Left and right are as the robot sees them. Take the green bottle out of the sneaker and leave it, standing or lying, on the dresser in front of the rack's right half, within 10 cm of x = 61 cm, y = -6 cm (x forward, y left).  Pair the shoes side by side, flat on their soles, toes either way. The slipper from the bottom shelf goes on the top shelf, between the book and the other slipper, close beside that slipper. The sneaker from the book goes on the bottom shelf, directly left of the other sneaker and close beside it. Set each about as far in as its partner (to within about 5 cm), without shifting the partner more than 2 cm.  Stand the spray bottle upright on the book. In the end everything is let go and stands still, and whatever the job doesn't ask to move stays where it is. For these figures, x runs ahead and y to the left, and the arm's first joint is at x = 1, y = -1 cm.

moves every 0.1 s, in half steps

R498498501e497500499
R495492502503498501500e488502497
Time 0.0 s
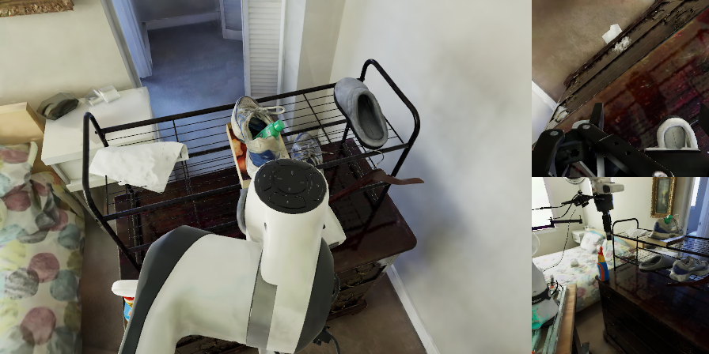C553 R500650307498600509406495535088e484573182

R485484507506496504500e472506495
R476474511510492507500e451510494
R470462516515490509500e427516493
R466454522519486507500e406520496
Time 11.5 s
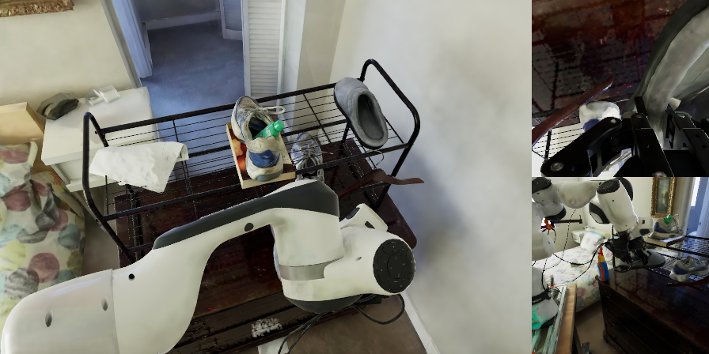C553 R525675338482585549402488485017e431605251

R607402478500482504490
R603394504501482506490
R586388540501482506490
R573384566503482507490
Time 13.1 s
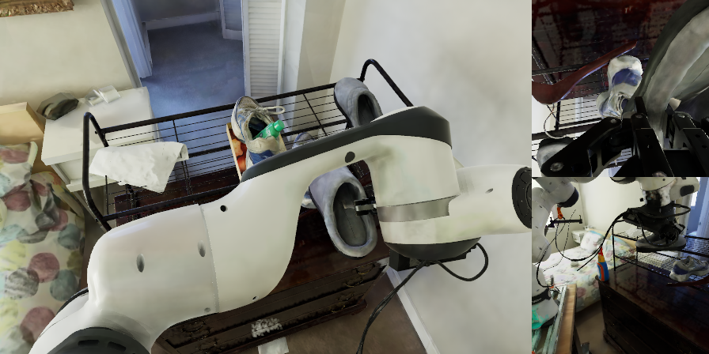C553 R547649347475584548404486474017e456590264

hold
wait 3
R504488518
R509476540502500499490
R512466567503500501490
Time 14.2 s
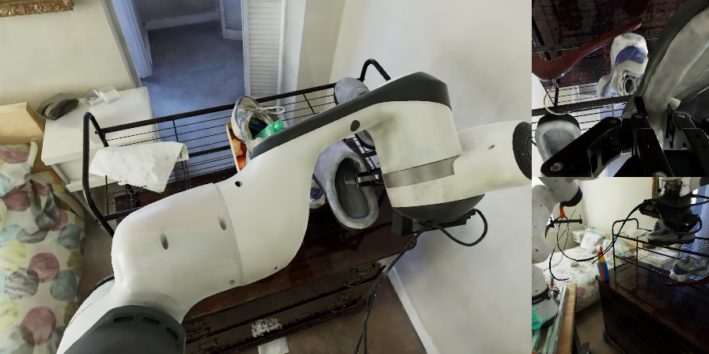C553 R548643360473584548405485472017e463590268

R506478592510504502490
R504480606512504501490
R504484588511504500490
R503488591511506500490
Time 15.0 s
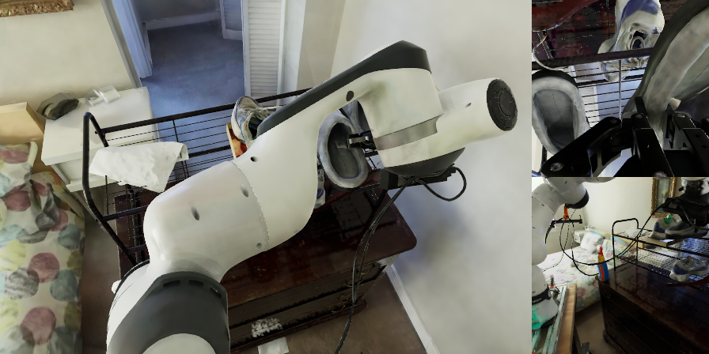C553 R545641383470580552406485470017e471593275

R504502597510508498490
R503506608510508498490
R503510591507508497490
R504514592507508497490
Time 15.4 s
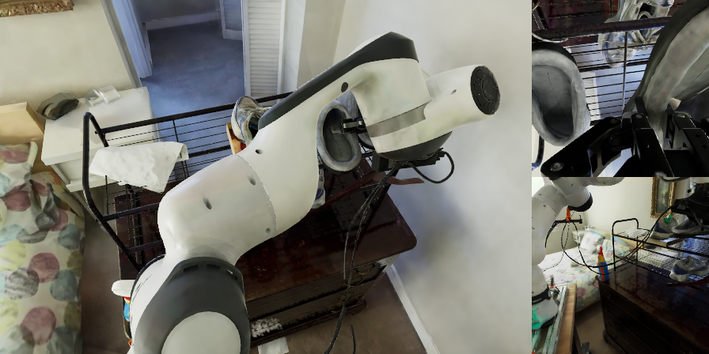C553 R544641395470579554406485469017e475596279

R505516599507508497490
R503518608509508496490
R504516592507506497490
R505526590507506497490
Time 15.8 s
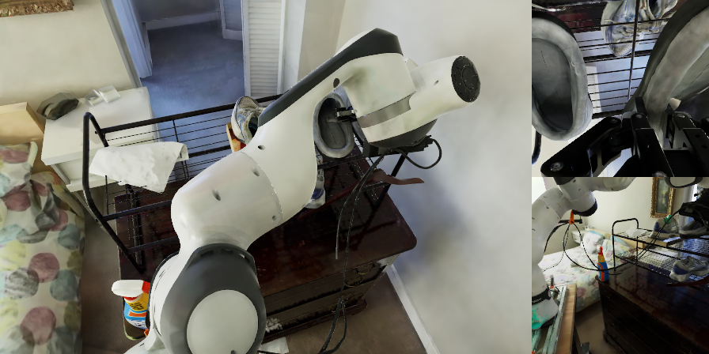C553 R542643406470577556406486469017e479601283

R508532586507506497490
R507534584507508497490
R509526568505508498490
R510530552505508498490
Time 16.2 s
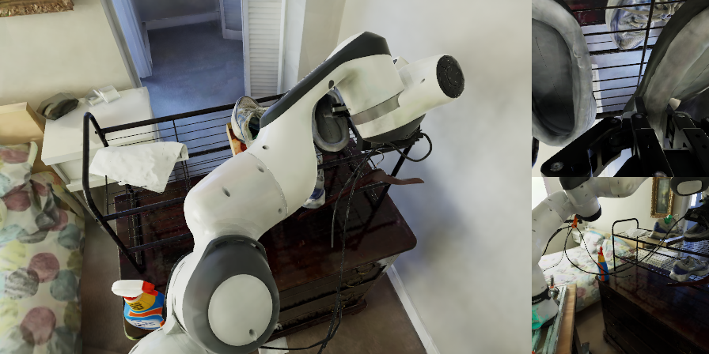C553 R542648415471577557406486470017e482606287

R513530538505506498490
R514530531506506499490
R512528527506506499490
R511520526507506497490
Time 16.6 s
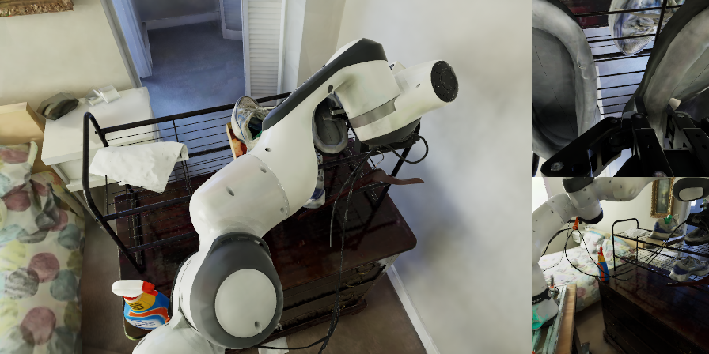C553 R542653416471577556406486470017e483608289

R511518524507506497490
R508516523507504497490
R508518523507504497490
R510520522507504497490
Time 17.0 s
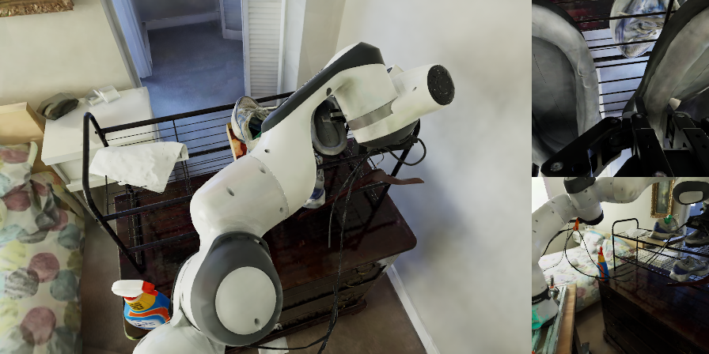C553 R542655417471578556405486471017e483610289

R511516519507504497490
R511510519507504497490
R510506517508504499490
R510502517510504498490
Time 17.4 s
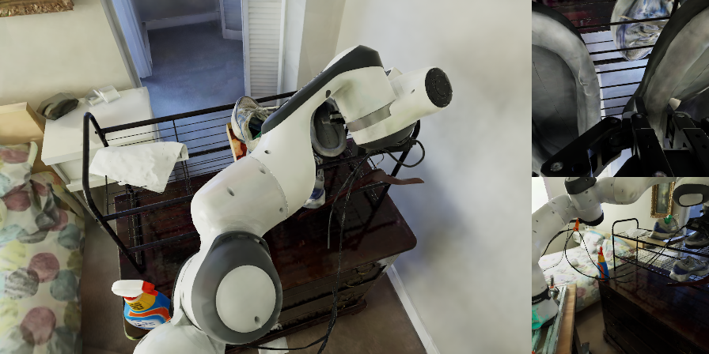C553 R542657417471578556405486471017e483610290

R510500517510504498490
R510502517509504496490
R508504512505502498490
R503504507
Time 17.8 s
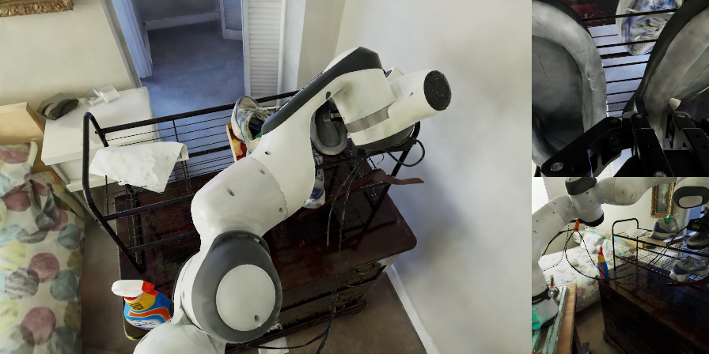C553 R543657419472576559405487472017e483611290

R502502504
hold
hold
hold
hold
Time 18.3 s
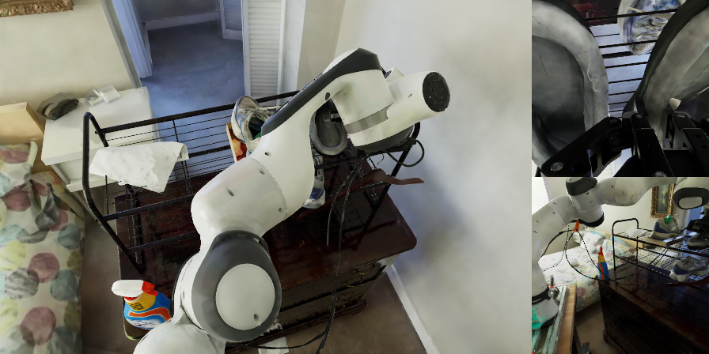C553 R544657420473576559405488472017e483611290

R499498498500500500514
R499498498500500500512
R499498498500500500512
R501498497500500500505
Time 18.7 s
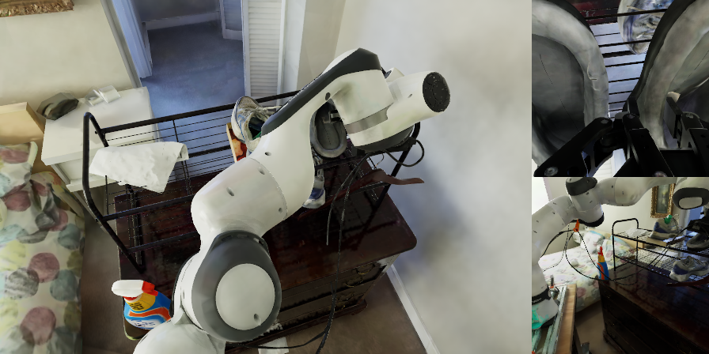C553 R544657420473576559405488472029e483611290

R504486485
R506472475
R511458460
R510450449
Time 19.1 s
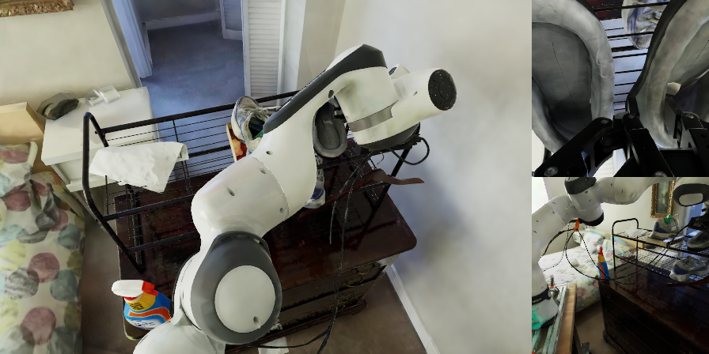C553 R546653419474575561404489473029e483609289

R499440426494500505500
R488434405490500511500
R465430382484502523500
R445428367480506533500
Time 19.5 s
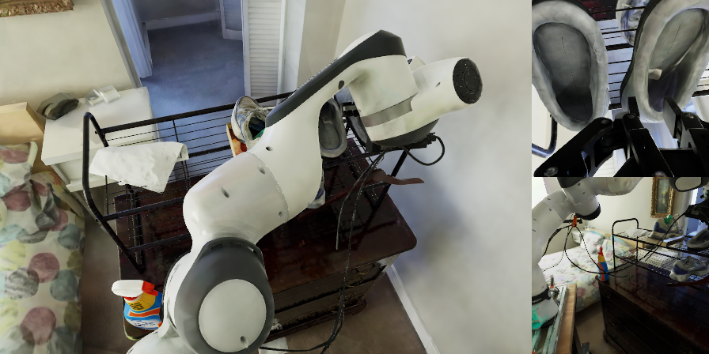C553 R547641409472575560405486474029e481603285

R432440373478508538500
R427454382476508539500
R426466393476508539500
R442486421480506529500
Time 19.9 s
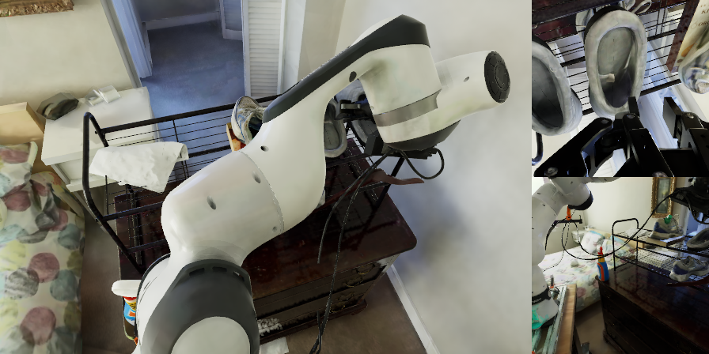C553 R538632395462574555408468478029e477593277

R438488429480508529500
R428488432479510531500
R420486429477510532500
R410486437480510533500
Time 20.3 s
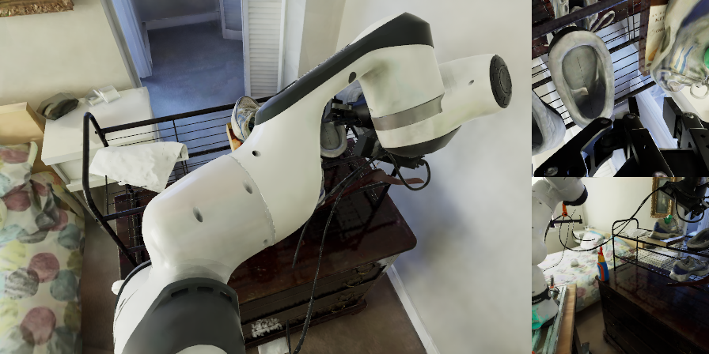C553 R530628389454572553412455484029e473589272

R413490447482508532500
R419496457483508530500
R430500461483506525500
R441502465483506521500
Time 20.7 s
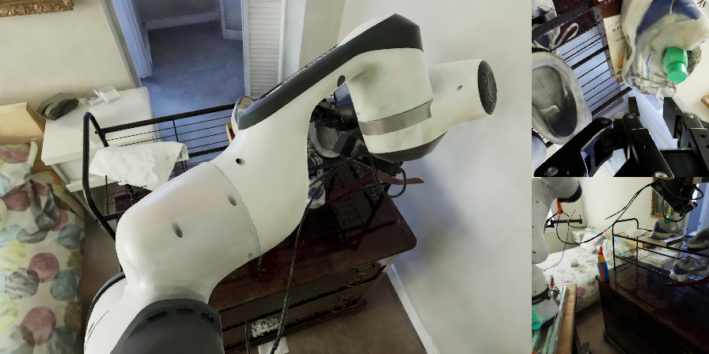C553 R519626386448568551417445489029e470586267

R451502469486506517500
R459502472488504517500
R464504474489504514500
R468504477489504514500
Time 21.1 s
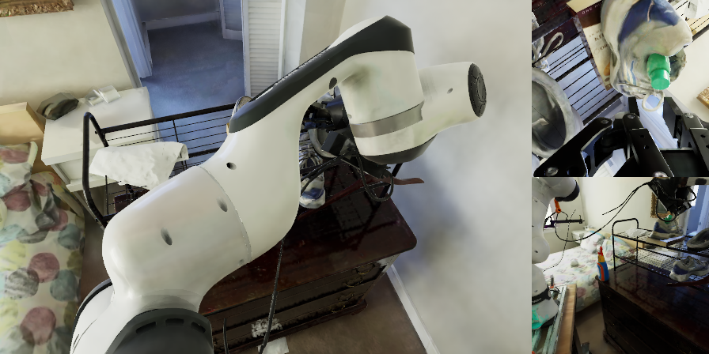C553 R514626384445567550420440493029e468585265

R468502477491504513500
R469502479491502513500
R469502481492502512500
R476502480492502510500
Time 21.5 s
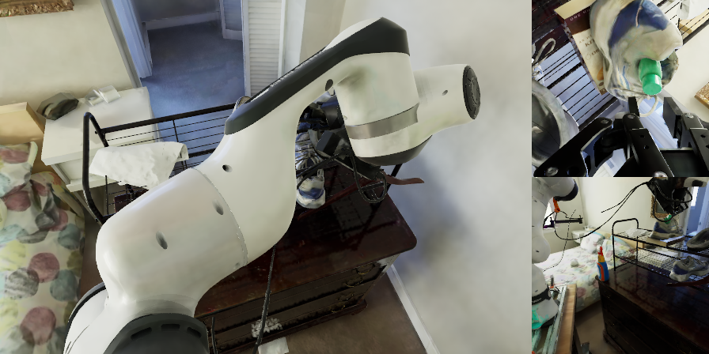C553 R512626384444566550422438494029e467585264

R481502482493502510500
R485502482493502508500
R485502482494502507500
R488502483494500507500
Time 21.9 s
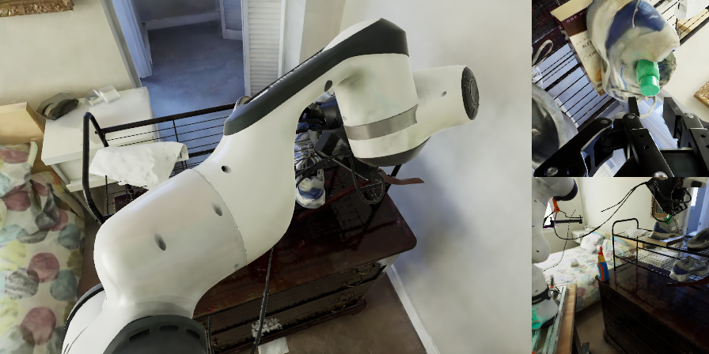C553 R511626384443566550423437495029e467584264

R486502484494500507500
R489502485494500505500
R493502490
R498502495
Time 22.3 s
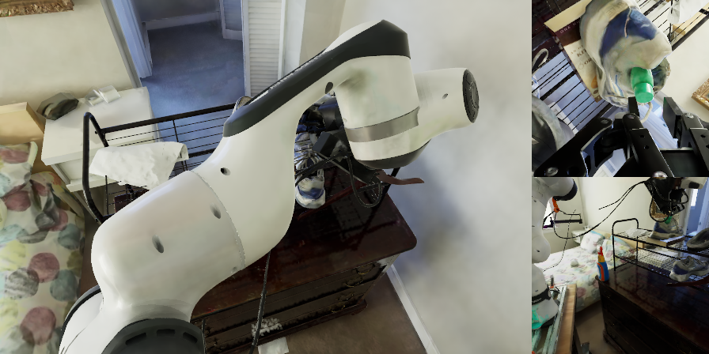C553 R509626382441565548425434496029e466584263

hold
hold
hold
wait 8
R487516510499500498515
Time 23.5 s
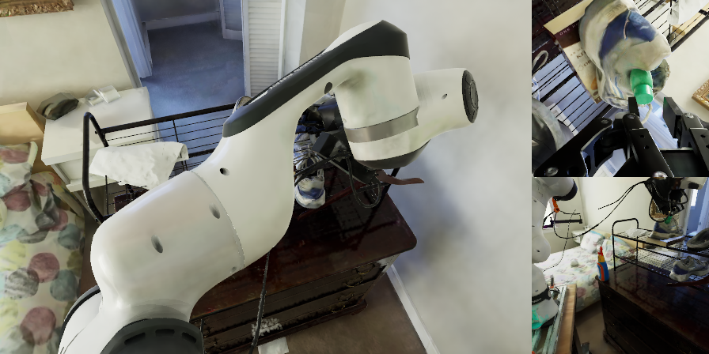C553 R509626382441565548425434497030e466584263

R476528520499500498515
R476526520499500498513
R470530527
R472528530
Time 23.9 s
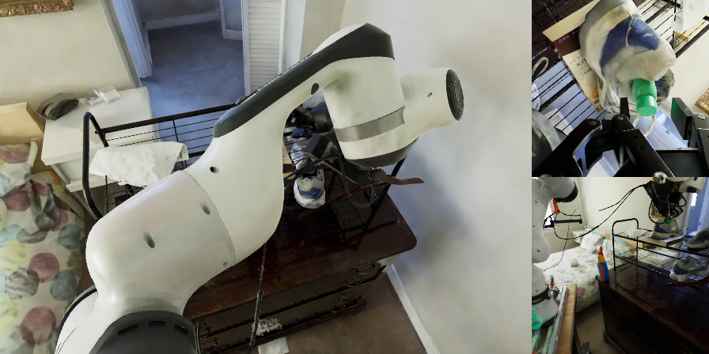C553 R506630383441567545424435497044e464586265

R473526532
R475522533
R484516529504504500500
R486512526505504502500
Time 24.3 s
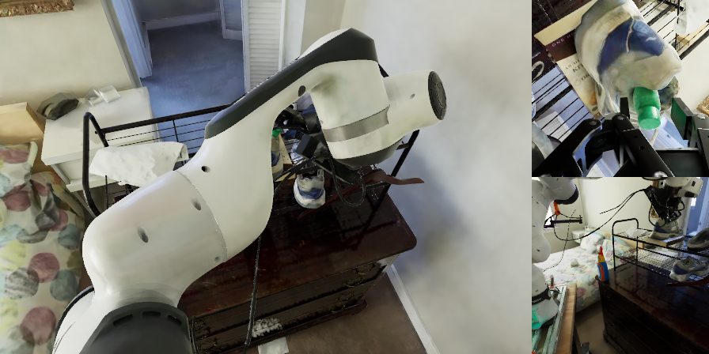C553 R503633385441568544423436497044e463588266

R488510527505504502500
R488508527505504502500
R488510527507504501500
R489510529507506501500
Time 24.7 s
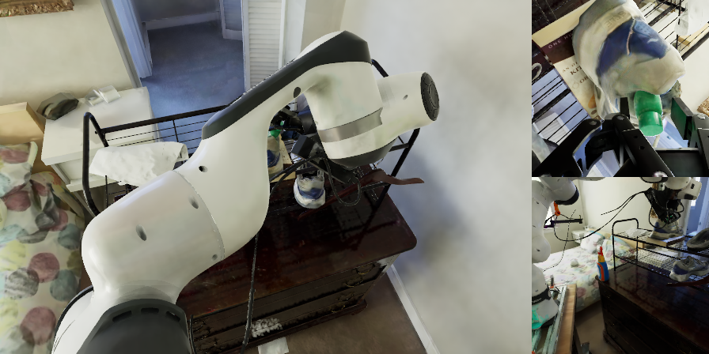C553 R501635386441568544423436497044e462588266

R488508527507506501500
R491506524505504502500
R494504520505504502500
R496500520505504502500
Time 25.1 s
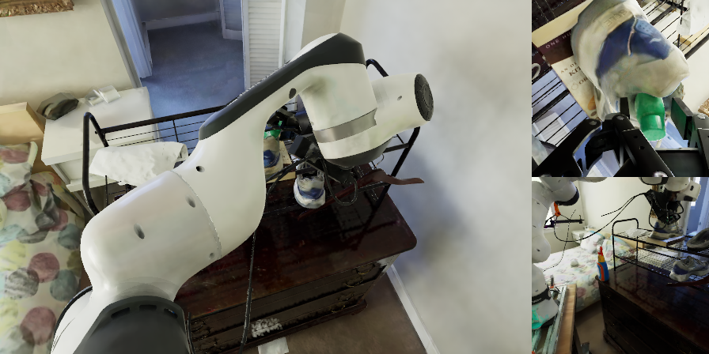C553 R500636387441568544423436497044e462589267

R497498519505504502500
R497498519505504502500
R497498519505504502500
R498498514505504502500
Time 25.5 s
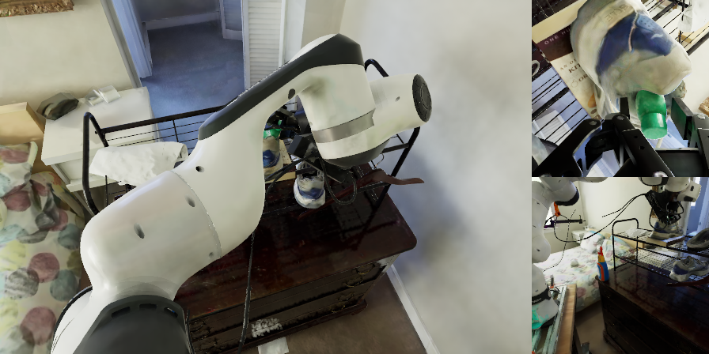C553 R500637388442568546423436497044e461589267

R498496510
R500496504
R498496501
R497496499
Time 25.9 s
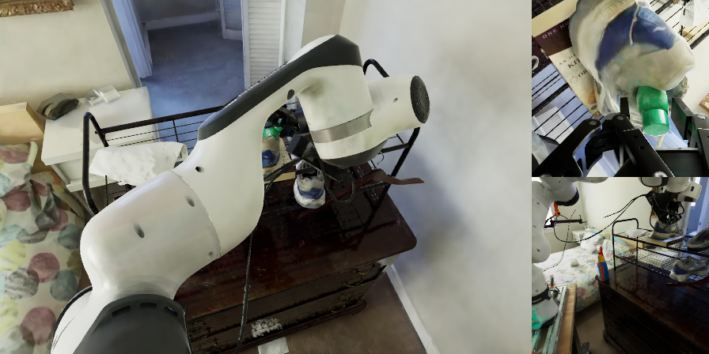C553 R500637389442567547423436497044e461589267

R497496497
R497496497
R498496496
hold
hold
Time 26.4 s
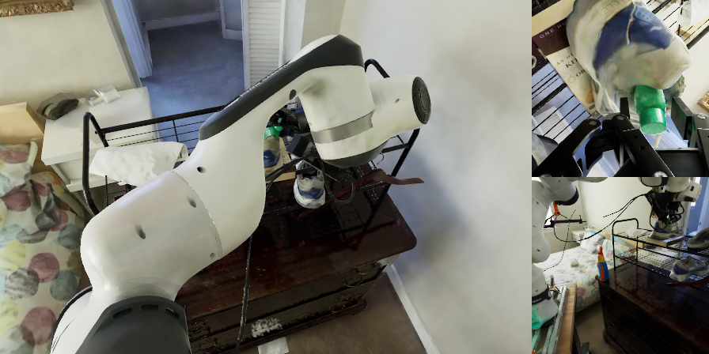C553 R500636389442566547424435497044e462589266

hold
R499502498500500500460
R500504500500500500460
R500502500500500500460
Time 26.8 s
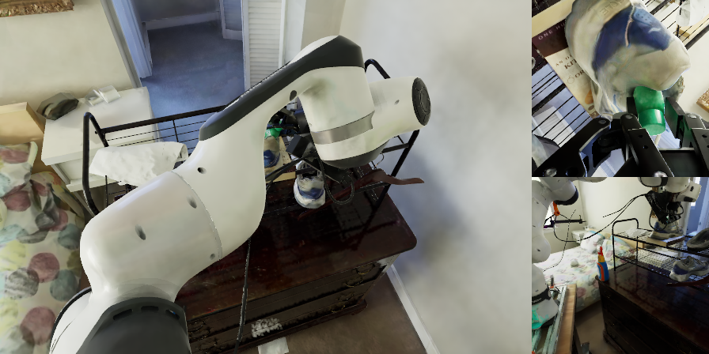C553 R500636389442566547424435497029e462588266

R500502500500500500468
R500500500500500500474
R500500500499500498474
R500500500499500498474
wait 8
R505490502
R511478506
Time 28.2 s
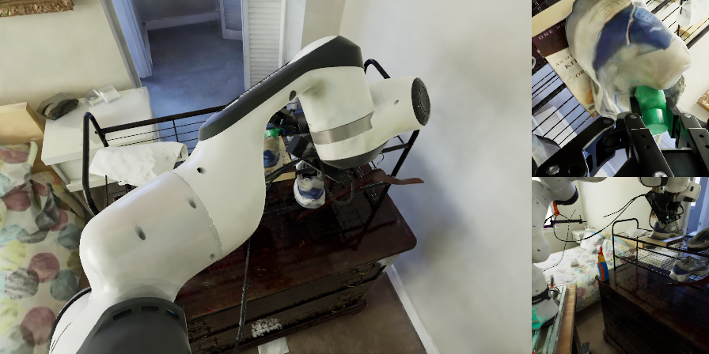C553 R500636389442566547424435497026e462588266

R519462509
R528448514
R533438516
R536434512
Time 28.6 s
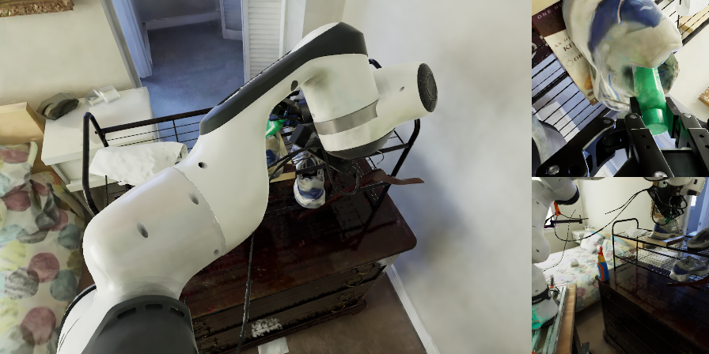C553 R503630392444567549423437497026e464588267

R535432510
R536434506497496503490
R536438501498494501490
R537444494497494499490
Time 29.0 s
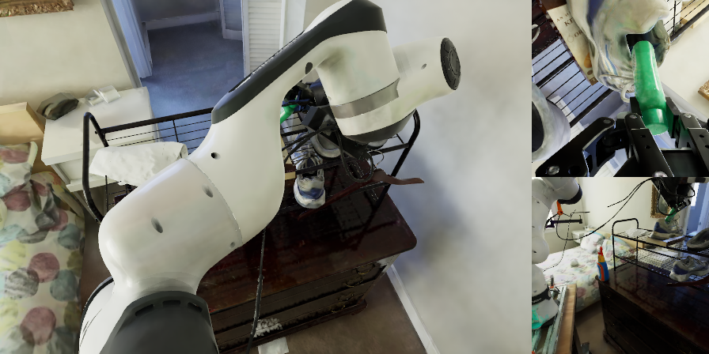C553 R508622393445567550422438497026e468588269

R525460493497494499490
R514474492496494502490
R504486494497494503490
R499492494495494504490
